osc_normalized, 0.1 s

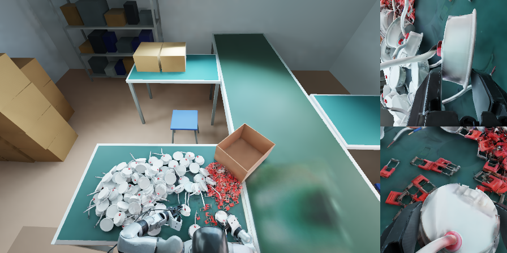R 188 -98 43, 68 59 -44, 65 -76 -1, 62. L 213 134 64, 48 -61 -63, -57 34 -75, 24. Camera -41 54 1085, 65 4 -76, 4 -100 -1

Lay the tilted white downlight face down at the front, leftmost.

[-0.024, -0.022, -0.003, 0.000, 0.000, 0.000, -0.25, -0.034, 0.000, -0.005, -0.016, -0.041, 0.019, 0.73]
